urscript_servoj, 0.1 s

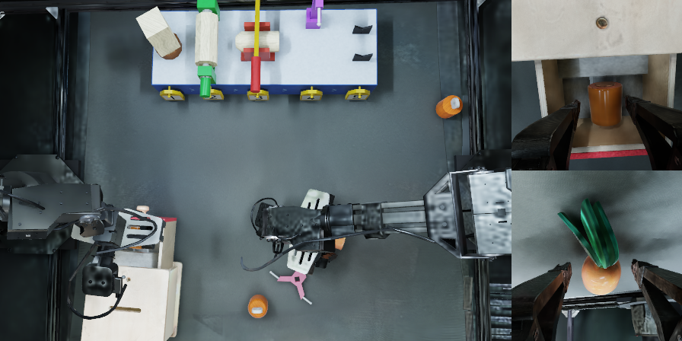R joints 4 30 6 12 85 18, -69 -144 20, -16 -52 -84, 95 -30 0, 60. L joints 0 -14 46 158 -60 -75, -67 235 78, -33 1 -95, 6 100 -1, 45. Camera -5 -37 868, 8 6 -99, 0 -100 -6
servoj([0.0670, 0.5178, 0.1043, 0.2037, 1.4809, 0.3128]) # right
rq_move(5) # right
servoj([-0.0063, -0.2469, 0.8084, 2.7527, -1.0434, -1.3107]) # left
rq_move(68) # left

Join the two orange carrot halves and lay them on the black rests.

servoj([0.0654, 0.5180, 0.1014, 0.2082, 1.4840, 0.3216]) # right
rq_move(0) # right
servoj([-0.0106, -0.2493, 0.8149, 2.7518, -1.0416, -1.3124]) # left
rq_move(65) # left
